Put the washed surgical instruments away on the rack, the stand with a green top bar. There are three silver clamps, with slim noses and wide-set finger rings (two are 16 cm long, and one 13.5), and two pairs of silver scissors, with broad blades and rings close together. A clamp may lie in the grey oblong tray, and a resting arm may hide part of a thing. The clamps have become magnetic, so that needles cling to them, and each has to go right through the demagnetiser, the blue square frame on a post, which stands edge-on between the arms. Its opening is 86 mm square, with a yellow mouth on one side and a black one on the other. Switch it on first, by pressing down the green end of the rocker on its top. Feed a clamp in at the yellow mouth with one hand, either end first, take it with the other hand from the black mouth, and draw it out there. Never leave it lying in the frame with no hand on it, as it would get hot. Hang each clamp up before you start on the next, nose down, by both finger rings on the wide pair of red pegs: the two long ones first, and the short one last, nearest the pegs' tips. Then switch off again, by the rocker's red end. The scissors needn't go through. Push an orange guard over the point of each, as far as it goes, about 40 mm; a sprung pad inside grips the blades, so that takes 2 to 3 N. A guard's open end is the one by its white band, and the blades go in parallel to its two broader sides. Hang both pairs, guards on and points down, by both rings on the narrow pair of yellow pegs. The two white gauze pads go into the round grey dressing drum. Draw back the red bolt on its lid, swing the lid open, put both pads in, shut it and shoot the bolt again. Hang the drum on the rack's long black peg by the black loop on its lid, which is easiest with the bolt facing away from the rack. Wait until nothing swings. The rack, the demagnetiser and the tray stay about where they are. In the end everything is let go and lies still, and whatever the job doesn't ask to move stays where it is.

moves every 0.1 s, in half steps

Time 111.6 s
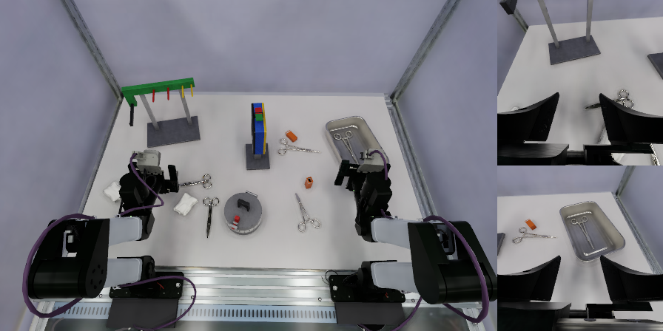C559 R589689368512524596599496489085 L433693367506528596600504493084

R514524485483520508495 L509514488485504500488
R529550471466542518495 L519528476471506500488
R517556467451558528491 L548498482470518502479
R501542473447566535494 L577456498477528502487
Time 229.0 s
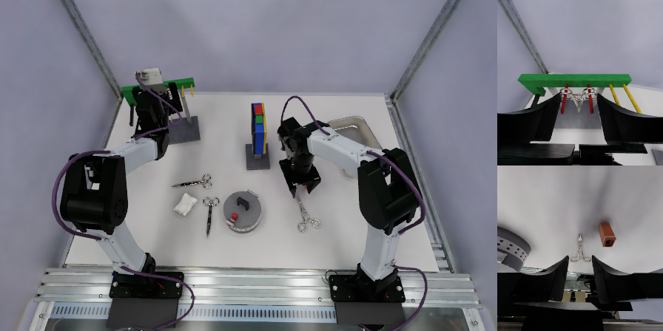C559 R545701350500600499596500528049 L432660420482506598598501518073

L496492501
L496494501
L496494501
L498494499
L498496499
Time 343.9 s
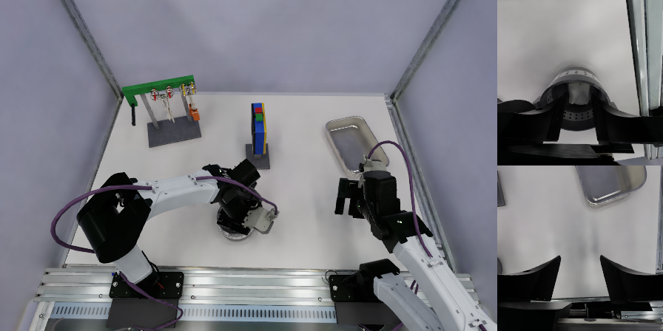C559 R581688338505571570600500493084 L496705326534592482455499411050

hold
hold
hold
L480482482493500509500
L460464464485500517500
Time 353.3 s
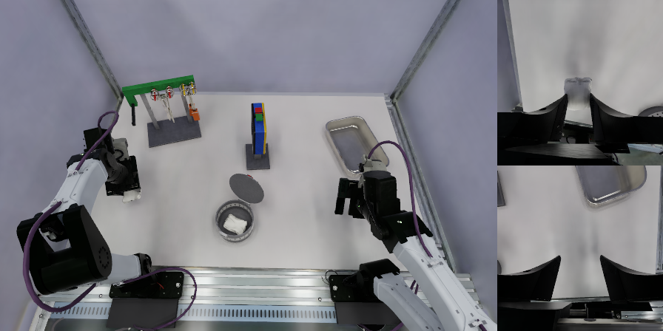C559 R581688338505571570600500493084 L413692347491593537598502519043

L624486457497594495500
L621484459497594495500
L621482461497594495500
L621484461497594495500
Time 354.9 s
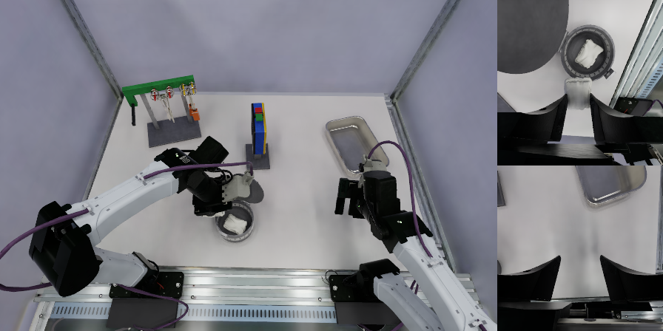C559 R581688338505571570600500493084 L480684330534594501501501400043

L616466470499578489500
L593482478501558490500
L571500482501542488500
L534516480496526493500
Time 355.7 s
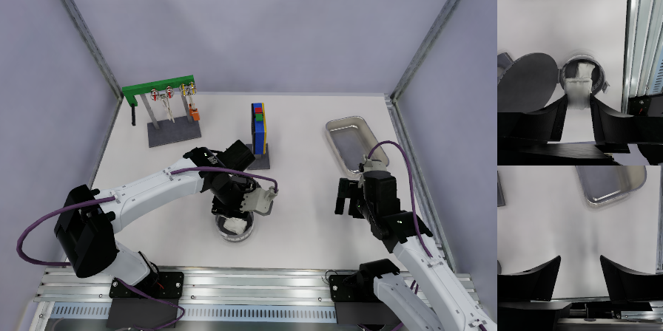C559 R581688338505571570600500493084 L492685329534594493473503404043

L512506480491510493500
L512506480491510493500
L512506480491510493500
L511504482493508496500
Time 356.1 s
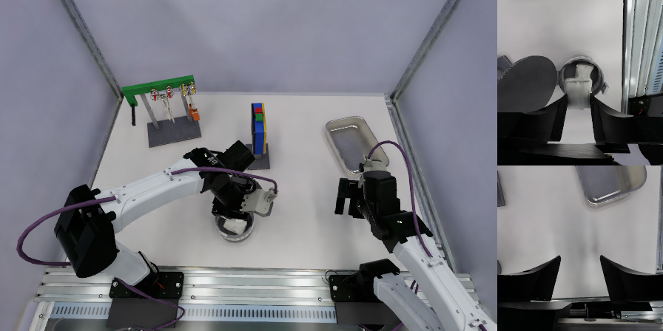C559 R581688338505571570600500493084 L493685328535593491471502404043

L508502486495506496500
L505502491
L501500496
hold
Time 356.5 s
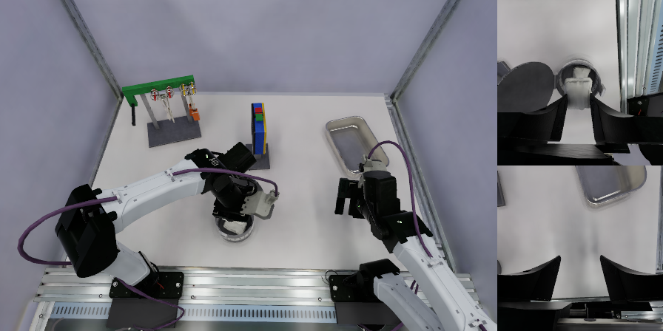C559 R581688338505571570600500493084 L494686326537592488469500405043

hold
hold
L513510512505496495490
L530518521509492490490
L526540518508492492490
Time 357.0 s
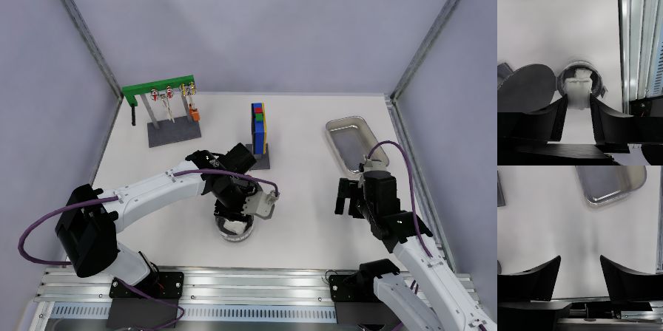C559 R581688338505571570600500493084 L495688327539592489469502405042

L522556512505492495490
L507560504502494501490
L500558500499494502490
L496542501499494504490
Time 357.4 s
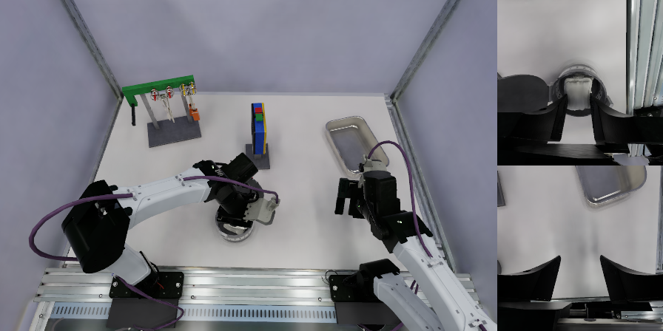C559 R581688338505571570600500493084 L495697326538592488469500405042

L494532498499494504490
L498518501
L499510504
L501504504
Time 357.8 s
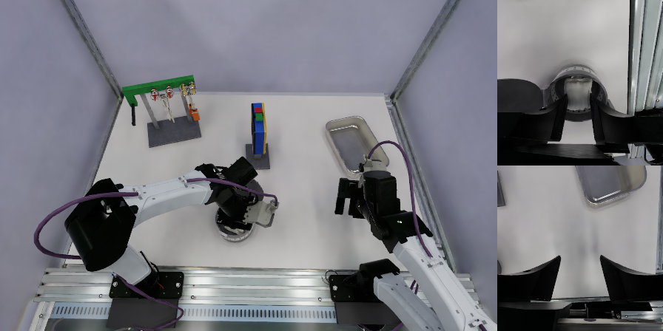C559 R581688338505571570600500493084 L495700325537592488470500405042

L501502504
L499502504
hold
L497502503501496502514
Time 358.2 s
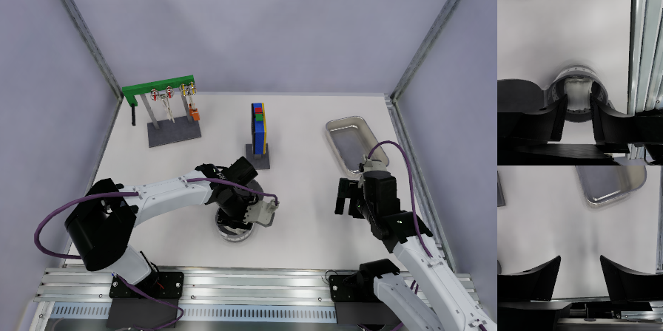C559 R581688338505571570600500493084 L495700326537592488471500404043

L497502503501498502513
L497502503501498502511
hold
hold
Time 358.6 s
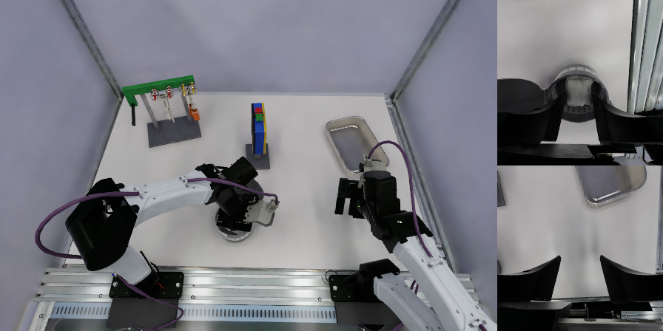C559 R581688338505571570600500493084 L495700326537592489472499404054

hold
L481484485494500507500
L463468467488500515500
L461434469488496515500
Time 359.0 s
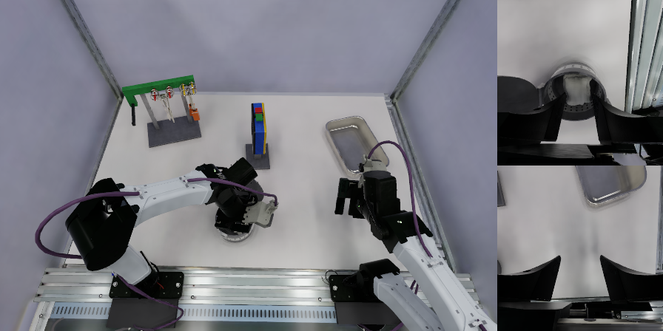C559 R581688338505571570600500493084 L492701324533593486472495404054

L469396477491492512500
L485354502501466502495
L486332515509442498495
L485342525509424496493
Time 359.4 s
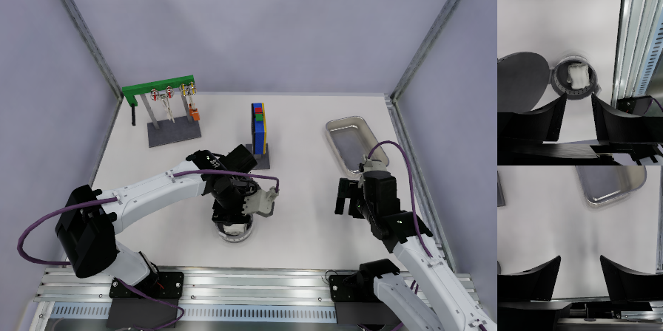C559 R581688338505571570600500493084 L492683325533594492486496401050

L483358531509414496500
L489378541507410496492
L493390548507408496494
L501402558508406492493
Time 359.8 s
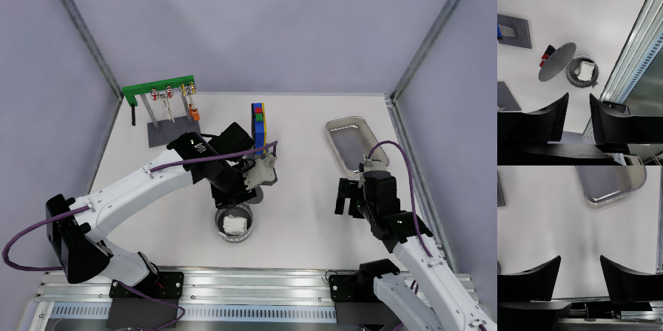C559 R581688338505571570600500493084 L493666330536593510525501403042

L509416567508406492500
L517440573506406493495
L522454579506408493500
L531466583507410491500
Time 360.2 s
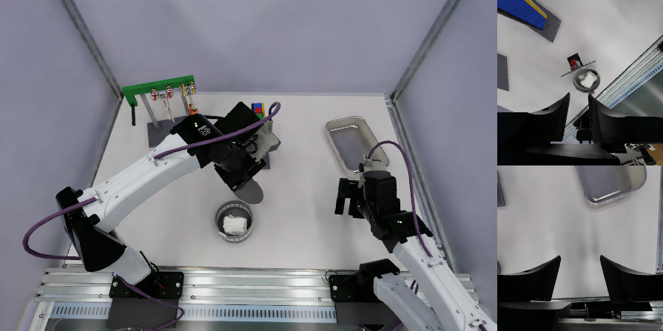C559 R581688338505571570600500493084 L498658339531591527561502421037

L536472587509414488500
L547488587508428488500
L554504583508440488500
L542512565508458488500
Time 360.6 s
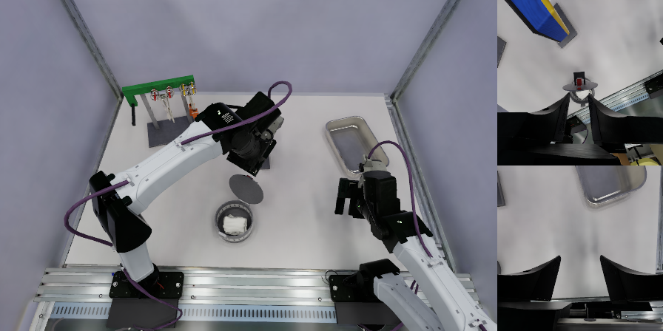C559 R581688338505571570600500493084 L505661349523591535583501444037

L528512549511472489500
L510504530511484491500
L497506518509490496500
L492502514507492498500
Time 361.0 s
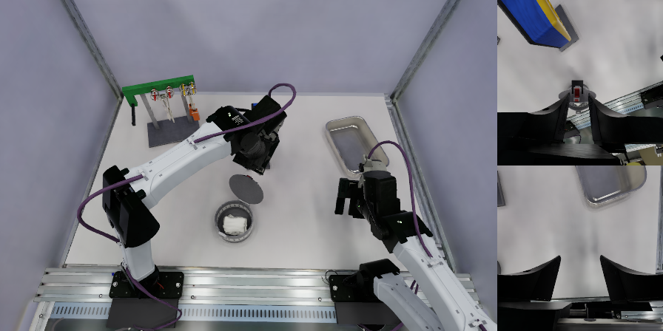C559 R581688338505571570600500493084 L508666352521591537587500451037

L492490514507494498500
L495480517510496494500
L496478515510496494500
L496478515510496494500
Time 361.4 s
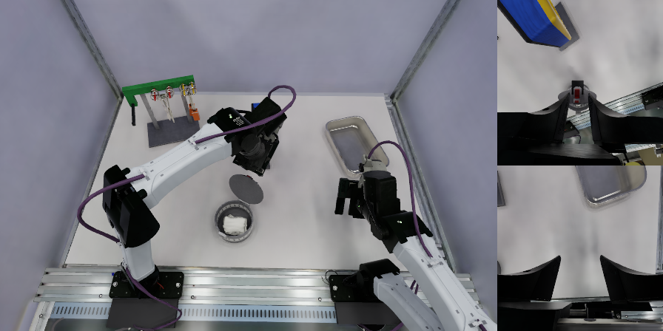C559 R581688338505571570600500493084 L508667352521591537587500451037

L494478513507496496500
L495478511507496496500
L493480509507498496500
L496480507505498495500
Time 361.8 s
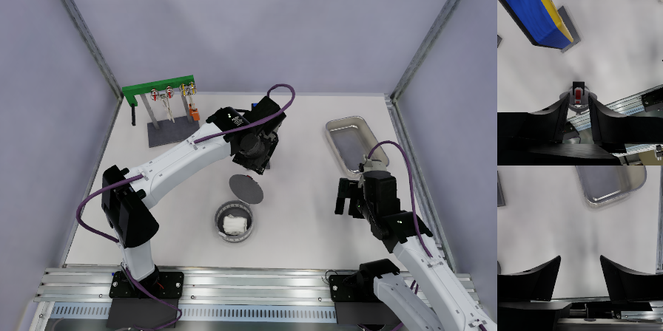C559 R581688338505571570600500493084 L507666353521590539588501452037

L497484503
L499494502
hold
L502506501
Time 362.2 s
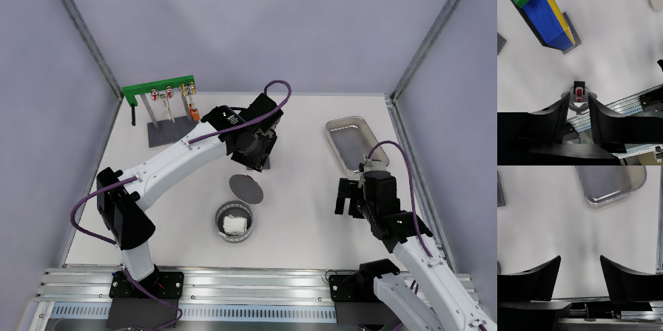C559 R581688338505571570600500493084 L507663354522588541588500453037

L502506501
L502506501
L502506501
L502506499
L502506501
L502506501
L502506501
L498522491490502506495
L495538482481504509495
L493554481473504513495
L489560480469504516500
